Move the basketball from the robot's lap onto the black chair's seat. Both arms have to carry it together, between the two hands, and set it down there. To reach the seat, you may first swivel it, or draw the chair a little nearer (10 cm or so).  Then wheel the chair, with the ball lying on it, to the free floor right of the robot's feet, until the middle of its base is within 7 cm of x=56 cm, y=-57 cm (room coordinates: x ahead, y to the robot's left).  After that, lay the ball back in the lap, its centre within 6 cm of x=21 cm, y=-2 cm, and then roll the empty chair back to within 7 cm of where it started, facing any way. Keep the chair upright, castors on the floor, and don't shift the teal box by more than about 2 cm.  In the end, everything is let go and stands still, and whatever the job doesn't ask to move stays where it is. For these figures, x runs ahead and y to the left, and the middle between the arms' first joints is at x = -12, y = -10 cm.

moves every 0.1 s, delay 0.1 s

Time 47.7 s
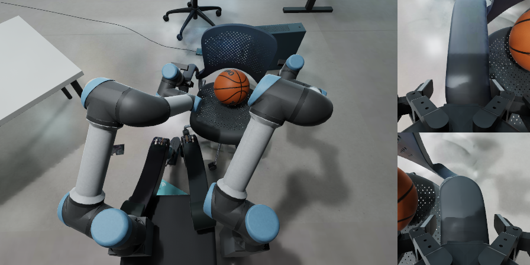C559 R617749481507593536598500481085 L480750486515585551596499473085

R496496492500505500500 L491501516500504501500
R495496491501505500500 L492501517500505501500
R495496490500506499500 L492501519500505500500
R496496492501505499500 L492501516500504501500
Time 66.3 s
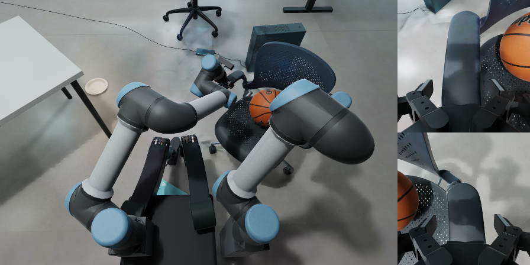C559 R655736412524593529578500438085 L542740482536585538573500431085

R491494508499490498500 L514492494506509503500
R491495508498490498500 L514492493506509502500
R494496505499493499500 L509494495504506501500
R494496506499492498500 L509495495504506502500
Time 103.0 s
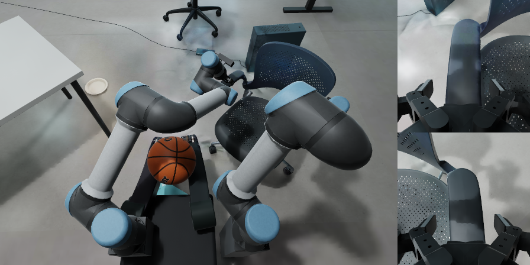C559 R651737405524593529577500437085 L542739483536585539573500432085

hold
R502505500 L502505500
R504510501 L504510500500501500500
R503509501 L504508500
R501508501 L502508501
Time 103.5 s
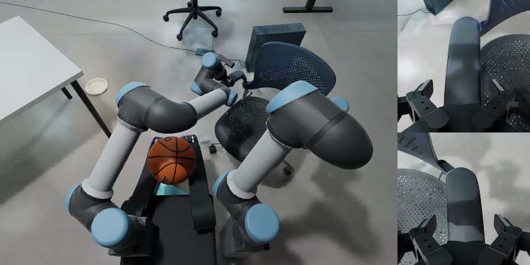C559 R652740405524593529577500437085 L543742483536585538573500431085

R500509501 L500508501
R499512501 L500511502
R498511501 L500510502
R498510500 L499510502
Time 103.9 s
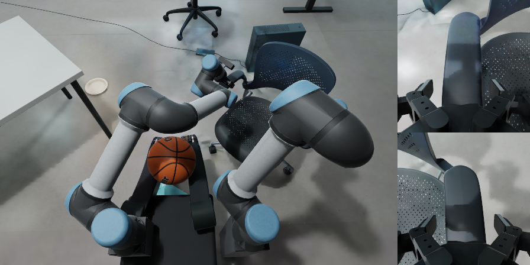C559 R652743406524593529577500436085 L543745483536585538573500431085

R498509500 L499508501
R498507501 L498506502
R497505501 L498506502
R497504501 L497506502
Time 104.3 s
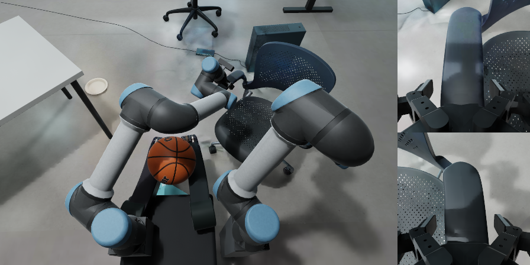C559 R651745406524593529577500437085 L543748483536585538572500431085

R497503501 L498506502
R498503501 L497505503
R498503501 L497505503
R498504501 L497504503
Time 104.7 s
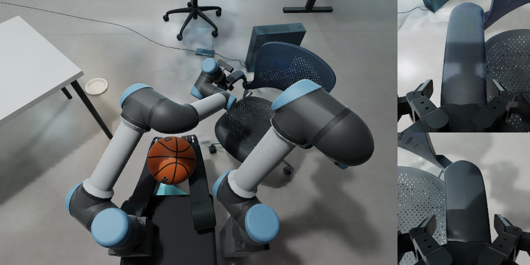C559 R651746406524593529577500437085 L542750484536585538572500431085

R497503501 L498503502
R498502501 L498502502
R497501501 L498501503
R497501501 L497501503
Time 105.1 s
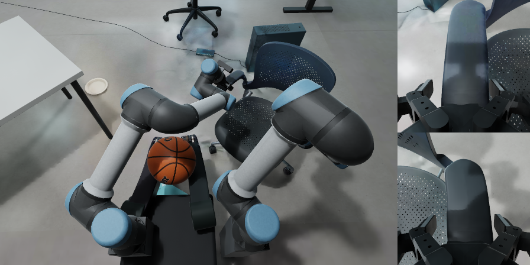C559 R651747407524593529577500437085 L542751484536585538572500431085

R497501502 L497500503
R497501502 L496500503
R497501502 L496500503
R497501502 L496500504
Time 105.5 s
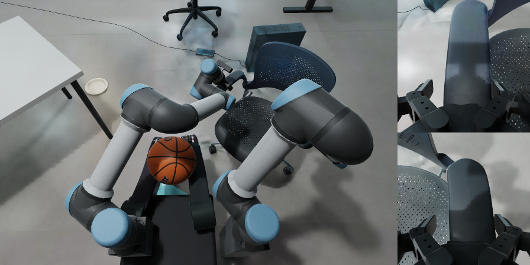C559 R650747407524593529577500437085 L541751485536585538572500431085

R497501502 L497500503
R498500502 L496500504
R498500501 L495500504
R498500501 L494500504
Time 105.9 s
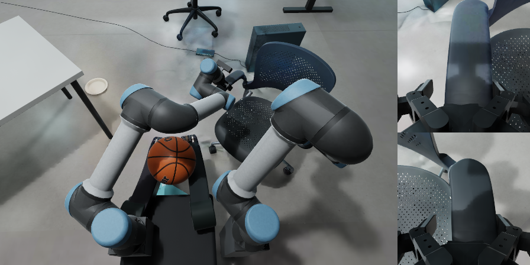C559 R649747408524593529577500436085 L541751485537585538572500431085

R497500501 L494500504
R497500501500500501500 L493500505
R497500501 L493500505
R497500502 L493500504
R498500501 L493500504
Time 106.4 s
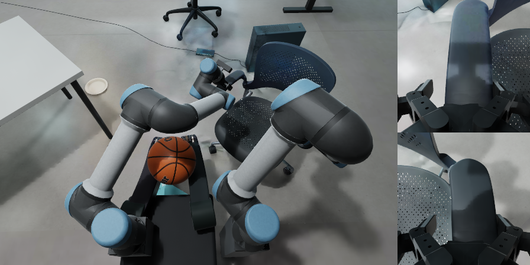C559 R649747408524593529577500436085 L541751485537585538572500431085

R498500501 L493500504
R497500501 L493500504
R497500502 L493500504
R498500501 L493500504
R498500501 L493500504
R498500502 L491500505500498501500
R498499503501499500500 L490500505
R496499506 L486501507
R494499510501498500500 L483500509501498501500
R492500515 L478500510501497501500
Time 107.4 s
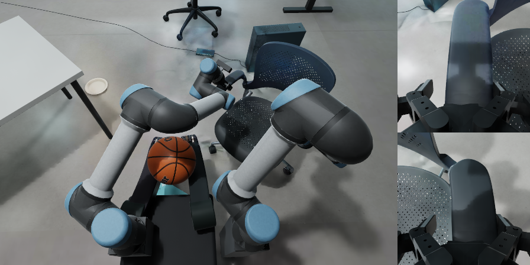C559 R649747409524593529577500436085 L540751485537585538572500431085

R491500517501497500500 L476500511501496501500
R492500515 L477500510500497501500
R491499515 L477501511500497501500
R491499517500498500500 L476500511500497501500
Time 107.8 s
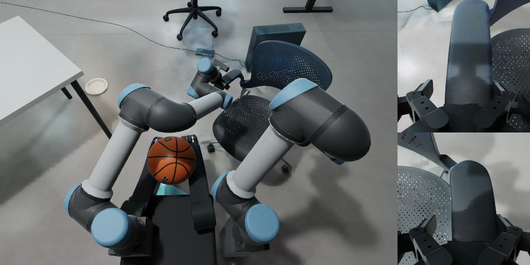C559 R647748413523593530578500438085 L537751487536585539574500432085

R491499516 L477500511500497501500
R491500516 L477500511500497501500
R491500516501498500500 L476501511500497501500
R491500516 L477501511501497500500
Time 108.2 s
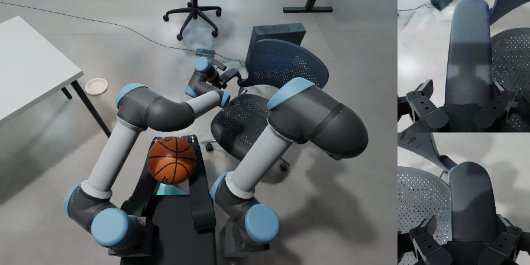C559 R645748416523593529579500439085 L532751489535585539575500434085

R489499520501497500500 L477502511
R484498527501496500500 L474501512500497501500
R500500500500500500500 L500500500500500500500
R500500500 L500500500
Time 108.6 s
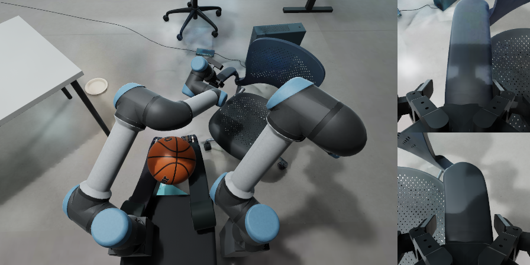C559 R642748421522593530580500440085 L529751490535585540575500434085

R507501489 L504500499
R505500493 L494501503
L498501501
L497500502
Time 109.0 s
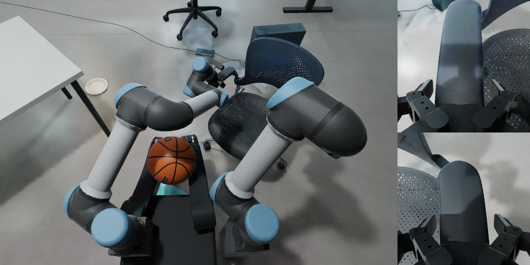C559 R644749418523593530579500439085 L531751489536584540575500434085

L497500502
L498500501
hold
hold
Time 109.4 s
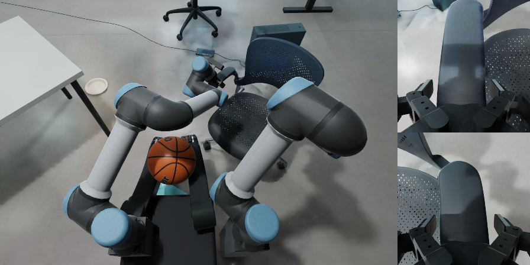C559 R644749418523593530579500439085 L531751490535585540575500434085

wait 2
R495495499 L497499503
R491492498 L494499507499499501500
R491493498 L495499507
R493498501 L494500506
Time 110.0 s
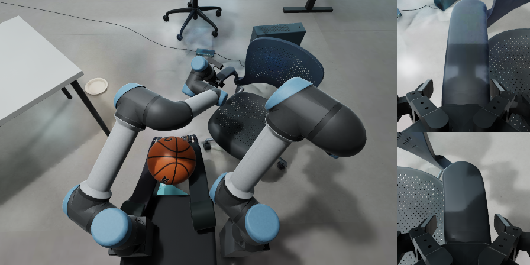C559 R642747418523593530580500439085 L529751492534585540576500435085

R493501504 L493501506
R493501504 L491501507
R495501503500499501500 L488501507501499501500
R495501504 L484502507
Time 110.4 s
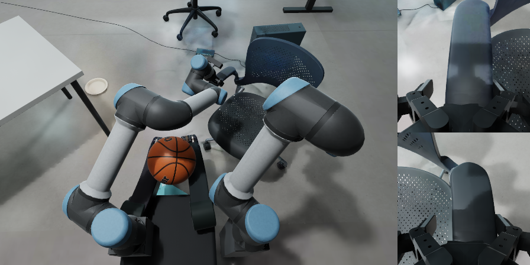C559 R640746419523593530580500440085 L529751492535585539575500434085

R494501507 L481502509501497501500
R492501511 L478502510500497501500
R491502513500499500500 L475502511500497501500
R492503511 L478503510
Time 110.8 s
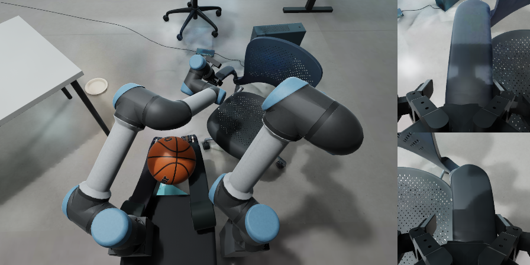C559 R638746422522593530580500440085 L526751494535585540576500435085

R492503511 L477502510500497501500
R492502512500498501500 L476502511500497501500
R492502511 L478502510500497501500
R491501511 L477503511
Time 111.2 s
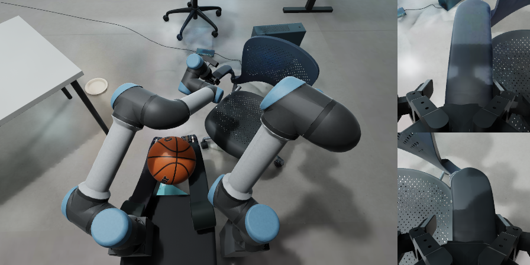C559 R636746426522593531581501442085 L522751495534585541576500436085

R491502511 L476502511500497502500
R491502511 L469503514500496502500
R500500500 L500500500500500500500
R500500500 L500500500
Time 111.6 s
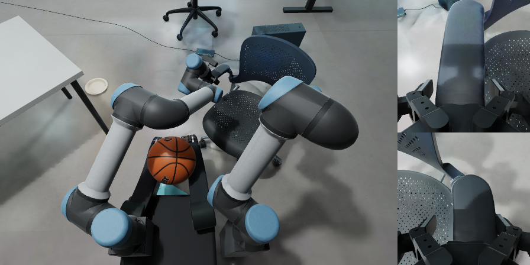C559 R634746428522593531581501442085 L520752497534585541577500436085

L513499495
R496502503 L506500497
R499502499
R499502499
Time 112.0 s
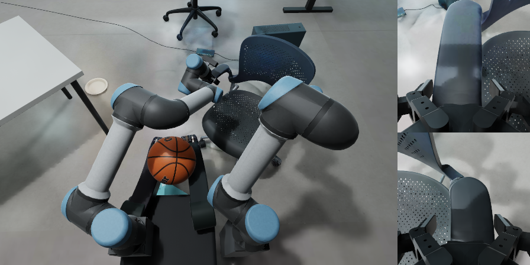C559 R634746429521593531581501442085 L523752495535585541576500435085

R499502499
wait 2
R497502494500501499500 L498498502
R494503489500502499500 L496498503500501500500
R493503485499503499500 L494499504500502500500
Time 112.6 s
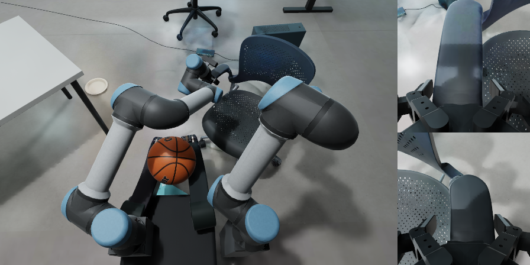C559 R633747427522593531581500441085 L522751496535585541576500435085

R493501486499503500500 L494500503
R494500488 L495501503500502501500
R494499496 L494501504
R494498503 L493501506
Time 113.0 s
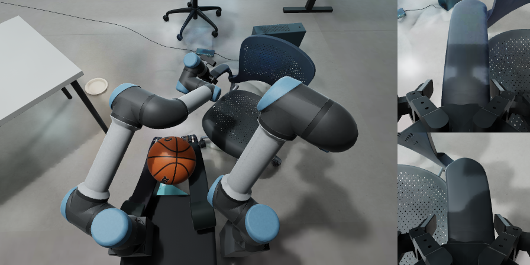C559 R631748422522593529579500439085 L520751497535585540575501433085

R495498505 L492502506500499500500
R497498504501500500500 L491502506
R497498506 L488502506
R495498508 L486502508
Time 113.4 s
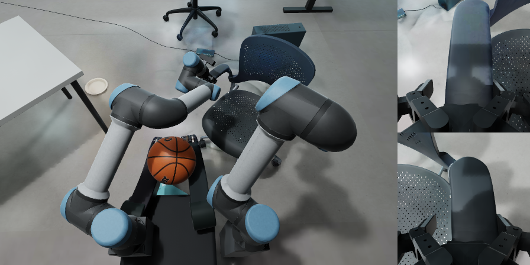C559 R629748423523593529579500439085 L519751498536585540575500433085

R493498511 L483502510
R492498512 L481503511500498501500
R491498514 L480504512
R491498515501498500500 L479503512
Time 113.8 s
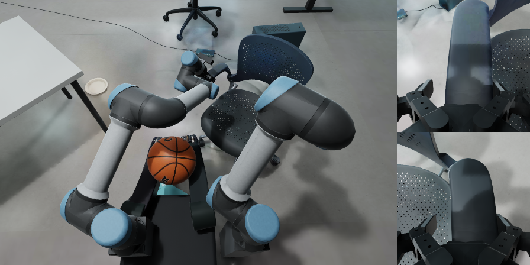C559 R627748426523593529579500439085 L517751500535584540575500434085

R490499516 L479504512
R490498515 L478504511
R490498514 L478504512
R490497515 L478504511
